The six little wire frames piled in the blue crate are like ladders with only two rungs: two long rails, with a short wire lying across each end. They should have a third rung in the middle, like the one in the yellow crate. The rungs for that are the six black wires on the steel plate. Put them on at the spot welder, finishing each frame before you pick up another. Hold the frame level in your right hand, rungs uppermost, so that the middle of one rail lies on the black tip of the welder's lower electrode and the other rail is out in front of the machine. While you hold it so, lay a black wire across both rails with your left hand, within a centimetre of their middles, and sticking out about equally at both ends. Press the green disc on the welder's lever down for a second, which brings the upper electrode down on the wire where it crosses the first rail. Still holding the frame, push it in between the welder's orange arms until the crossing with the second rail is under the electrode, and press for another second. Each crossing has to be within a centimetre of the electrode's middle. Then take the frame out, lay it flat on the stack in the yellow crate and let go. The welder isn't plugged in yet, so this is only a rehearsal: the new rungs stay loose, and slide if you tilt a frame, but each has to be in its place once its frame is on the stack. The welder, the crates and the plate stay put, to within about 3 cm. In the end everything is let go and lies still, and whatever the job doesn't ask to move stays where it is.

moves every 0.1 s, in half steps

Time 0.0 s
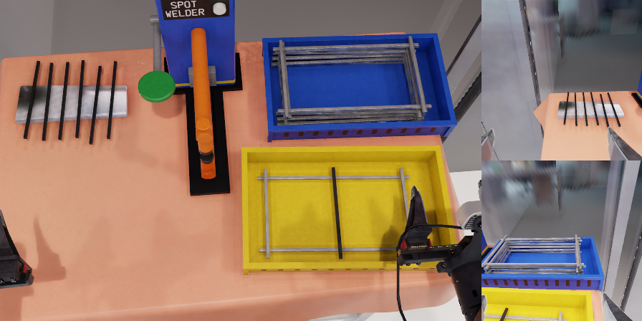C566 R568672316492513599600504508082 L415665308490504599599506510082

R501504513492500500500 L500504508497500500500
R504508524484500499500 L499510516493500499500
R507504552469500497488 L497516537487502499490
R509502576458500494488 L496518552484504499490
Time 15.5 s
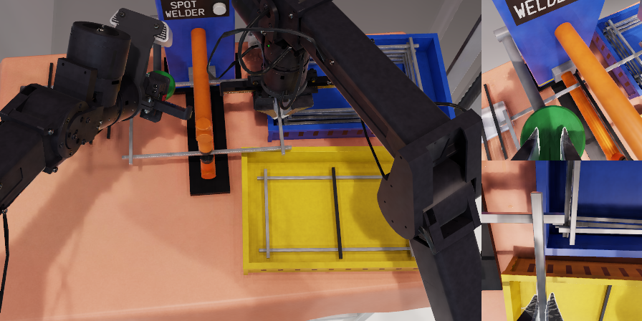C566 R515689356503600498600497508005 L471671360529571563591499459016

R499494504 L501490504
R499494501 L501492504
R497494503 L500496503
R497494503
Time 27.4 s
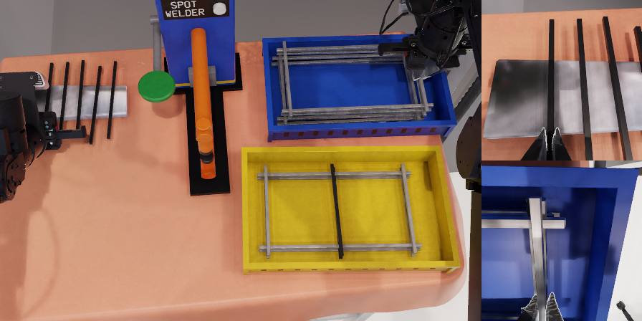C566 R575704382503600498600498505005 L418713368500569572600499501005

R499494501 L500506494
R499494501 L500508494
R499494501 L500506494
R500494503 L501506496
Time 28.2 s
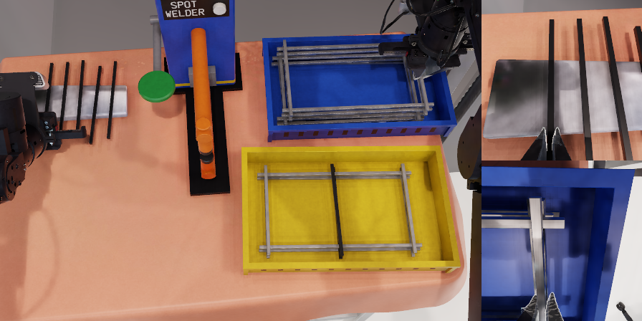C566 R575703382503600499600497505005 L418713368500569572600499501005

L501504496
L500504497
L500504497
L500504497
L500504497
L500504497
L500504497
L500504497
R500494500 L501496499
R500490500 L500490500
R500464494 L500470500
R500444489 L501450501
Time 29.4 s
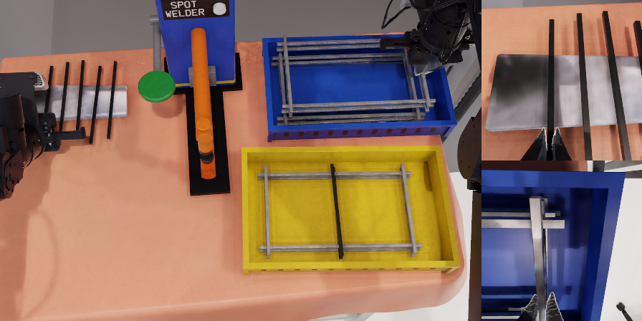C566 R575699383503600500600497505005 L418712366500572569600499501005

R496452453 L508426491
R490470419 L517406489511500500497
R487484394 L537404466514498500497
R483488384506498500496 L548414440511496500497
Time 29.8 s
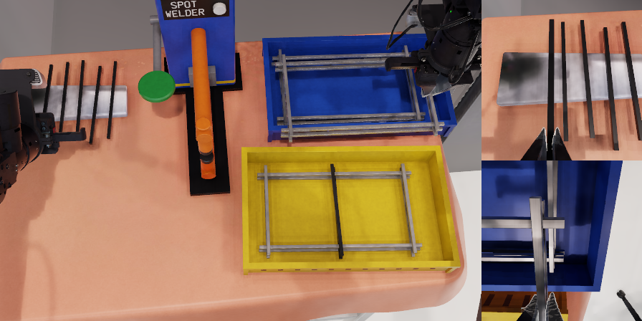C566 R573692364502600497600498506005 L423699358500573569600499500005

R483490376 L556418426508496500497
R484492377 L555414425508494500497
R483492376 L559420423508494500497
R480494373501500499496 L563426422507492499497
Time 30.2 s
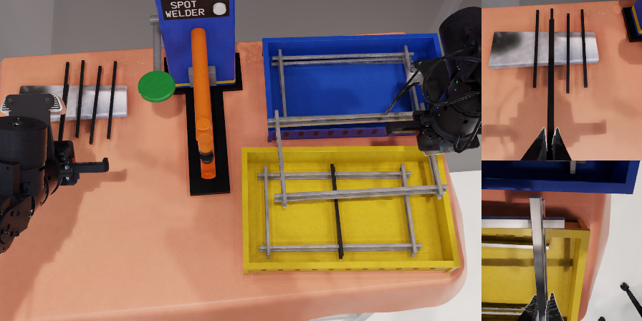C566 R570689338502600499600498507005 L436686340499573569600500501005

R457494381 L570440423508492497497
R436496391500500500496 L578452425508492497497
R402498428 L589470430507492496497
R380500459 L595480436507490496497
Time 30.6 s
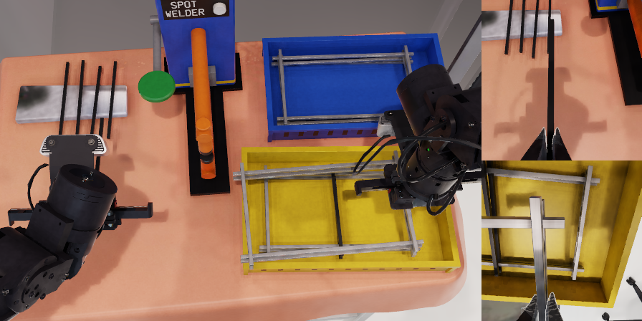C566 R554687319501600500599499510005 L452682323499573568600502500005

R367504489 L599492446508490494497
R366504505499506499496 L603500453511490491497
R373506512500508497496 L592504464511490491497
R380506510500508497496 L582500474511490491497
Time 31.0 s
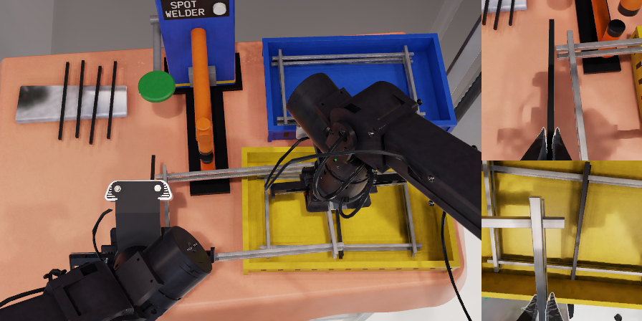C566 R529687319502600500599498510005 L468686312494572569600506503005

R415506509499506496496 L559492489511490491497
R429506509 L569490490507502482497
R466504506 L535484504508496486497
R492504503 L518486510507496490497
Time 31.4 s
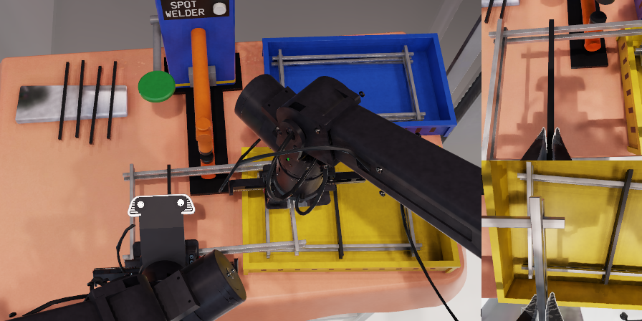C566 R518687320502600500600498509005 L475687309495572569600504503005

R497504503 L514484511507498490497
R499504504 L514484511507498490497
R499504504 L514484511507498490497
R499506504 L514484511506498491497
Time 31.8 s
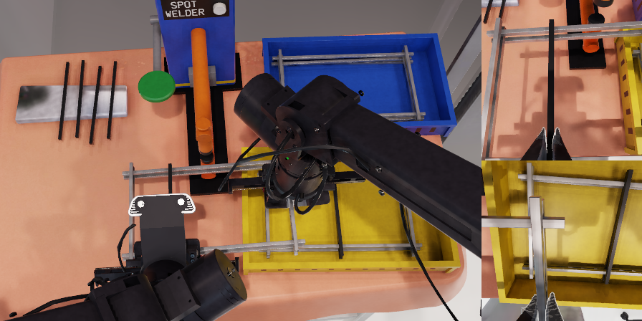C566 R518687320502600500600498508005 L476686309496572570600502504005

R500506503 L511486508506498494497
L507490507504500496497
L501496504
L500496503
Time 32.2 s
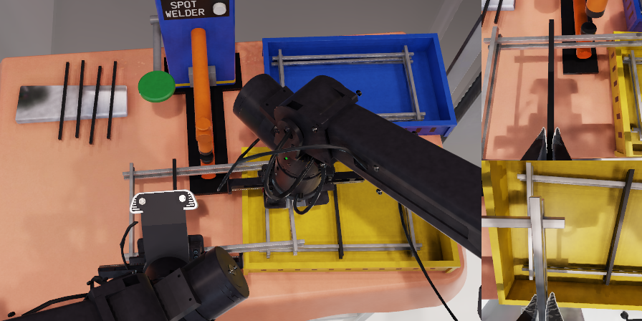C566 R518688320502600499600498508005 L477685310498570571600499504005

hold
hold
hold
R511500494 L499486499
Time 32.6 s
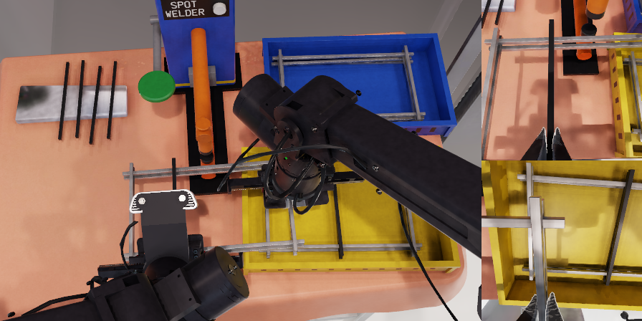C566 R518688320502600499600498508005 L477685310498570571600499504005

R520500489500500503496 L500472500
R547500479499498504496 L500462500
R568498474497498506496 L500462500
R589498481 L499478499
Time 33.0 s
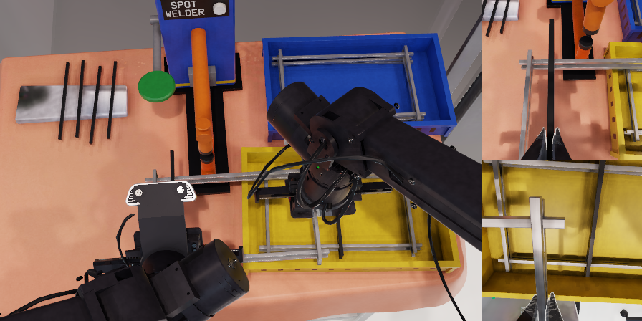C566 R529688317501600498600499507005 L477678310498570571600499504005

R600500490 L500492497
R609500498
R610500503501494501496
R609500510499492501496
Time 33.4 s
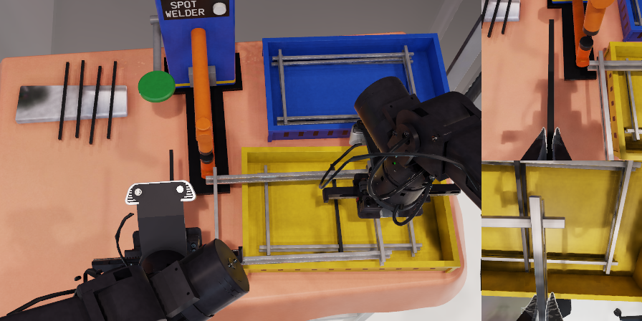C566 R550688317500600499600500505005 L477678310497570571600500504005

R606502515499492501496
R591504537499492501496
R578506558499494501496
R550510586
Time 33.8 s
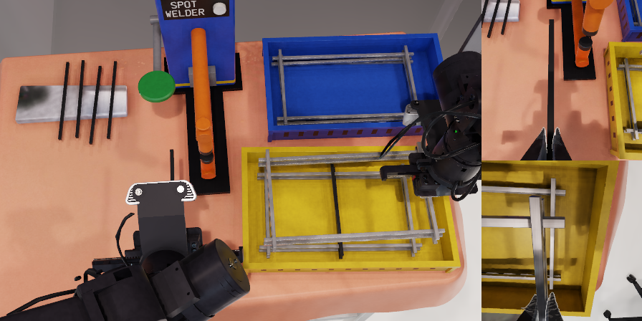C566 R568689327501600498600499506005 L477678310497570571600500504005

R529510599
R513512606
R509512605500498503496
R506512602
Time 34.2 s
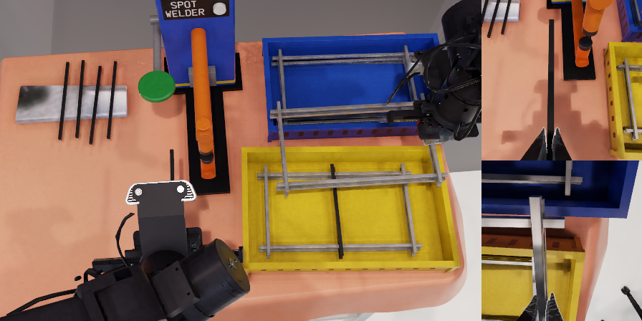C566 R571691346501600499600499507005 L477678310497570571600500504005

R507510600497502503496
R507510600
R509510599
R506510588
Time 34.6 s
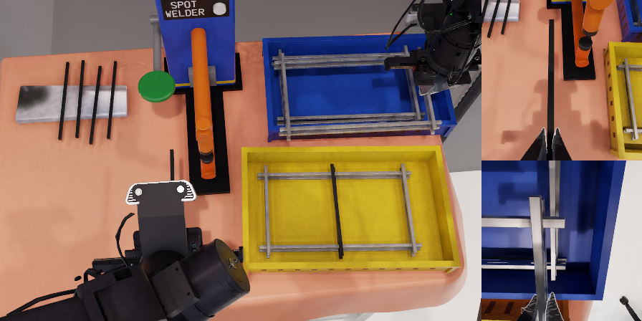C566 R574694371501600500600499505005 L477678310497570571600500504005

R504510575494500503496
R503506545494500503496
R500504520494500503496
R499498501494500503496
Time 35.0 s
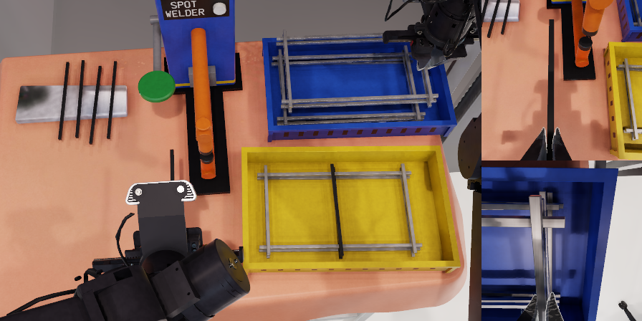C566 R575696382501600500600499505005 L477678310497570571600500504005

R497498494
R497498492
R497498494
R497498494
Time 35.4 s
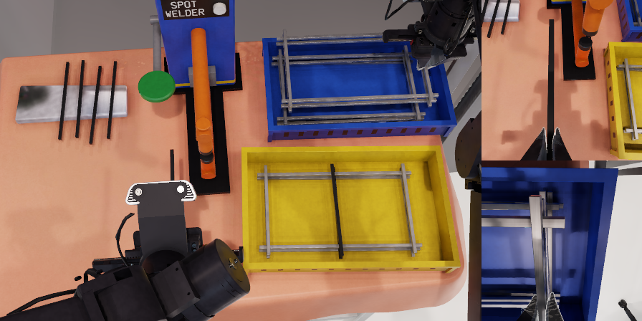C566 R575696382501600499600499505005 L477678310497570571600500504005

R497498494
R497498494
R497498497
hold
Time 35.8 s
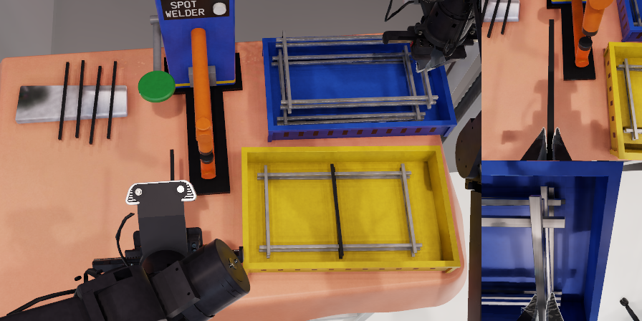C566 R574696381500600498600500505005 L477678310497570571600500504005

R499496501
hold
hold
R500508500
R499514501
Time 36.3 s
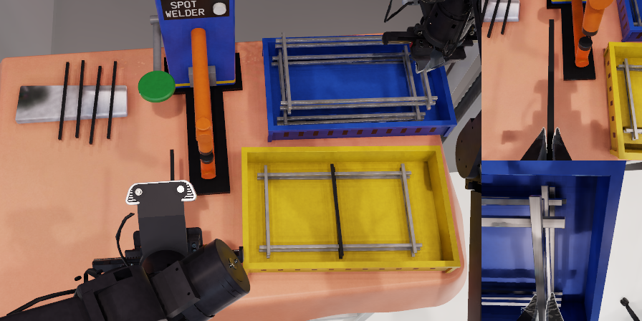C566 R574697381499600497600501505005 L477678310497570571600500504005

R500520506
R500522511503500500496
R501522510
R500522506
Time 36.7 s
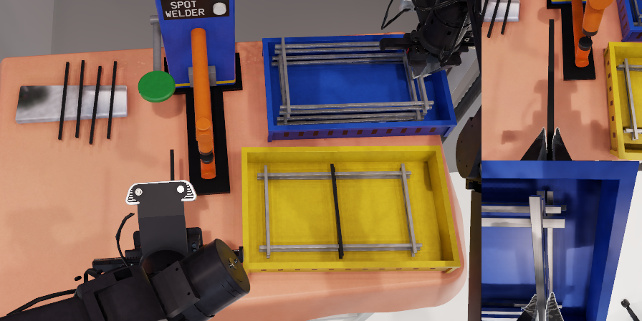C566 R574702381499600496600501505005 L477678310497570571600500504005

R500518503
R500506506
R501500507
R500498506
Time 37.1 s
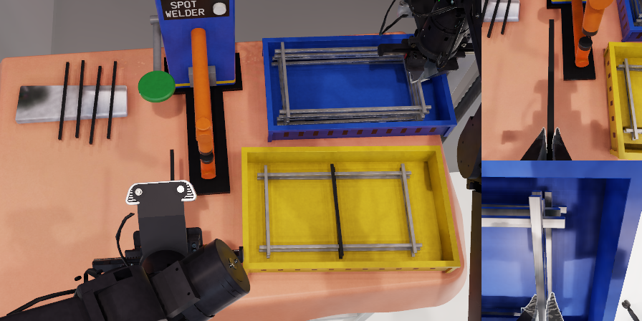C566 R574704381499600497600501505005 L477678310497570571600500504005

R500498503501500499514
R500498503500500500514
R503496503501500499510
R503502500
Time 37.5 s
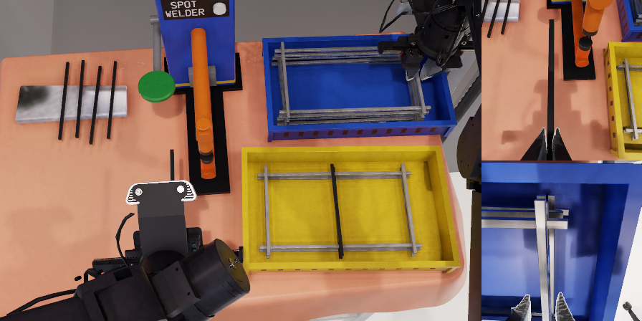C566 R574704382498600497600502505017 L477678310497570571600500504005

R503504500
R503498503
R503498503
R503492503503502497500
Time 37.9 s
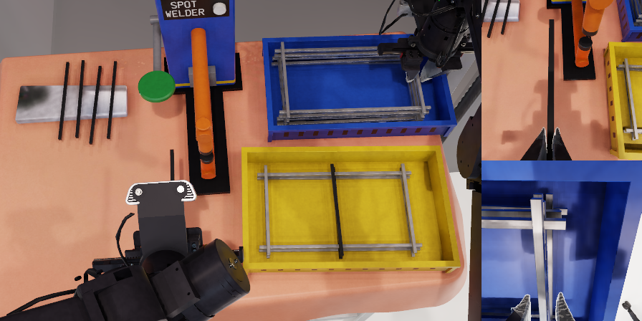C566 R574704382499600497600501505017 L477678310497570571600500504005

R501486501504504493500
R501488501506502494500
R500492503
R500496503
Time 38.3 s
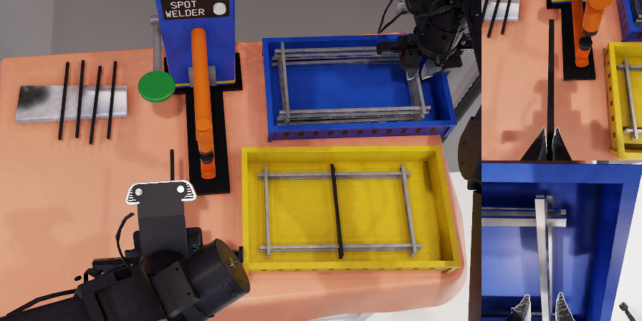C566 R574703382501600499600499505017 L477678310497570571600500504005

hold
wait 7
R500504500
R503506500
R501504501500500500482
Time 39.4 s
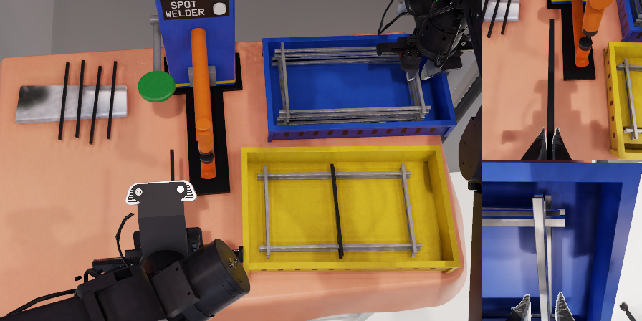C566 R574703382502600499600498504012 L477678310497570571600500504005

R501500501500500500482
R500500500500500500495
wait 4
R500496500
R500490500
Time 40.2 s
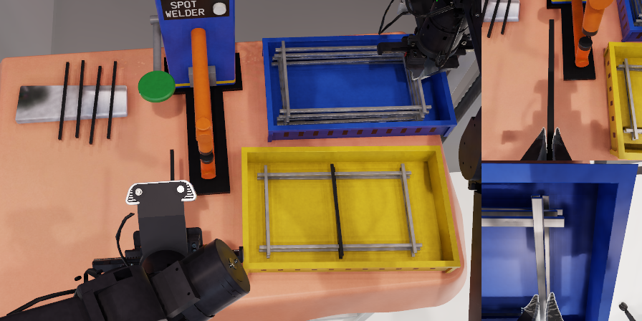C566 R575703382502600500600498504005 L477678310497570571600500504005

R500464494
R499446487
R496452453
R491464421
